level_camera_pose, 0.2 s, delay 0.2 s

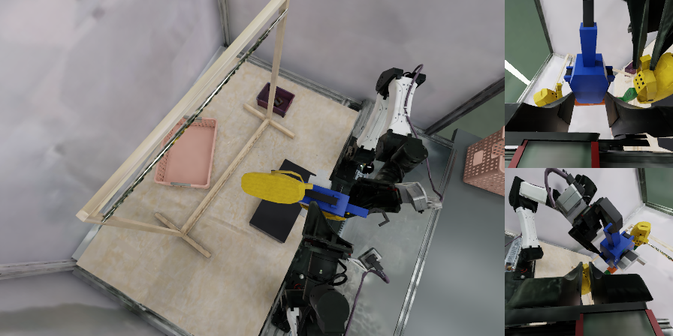R 242 628 87, -66 -22 -72, -44 -66 61, 14. L 148 580 85, 24 -13 96, 30 95 5, 62. Camera 1007, 0 95 31, 100 0 0
R561657272434478428456434561014 L537645271524487596530595505062

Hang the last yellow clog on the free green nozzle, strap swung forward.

R555656273434482427454432557000 L537648272524489597531595504022
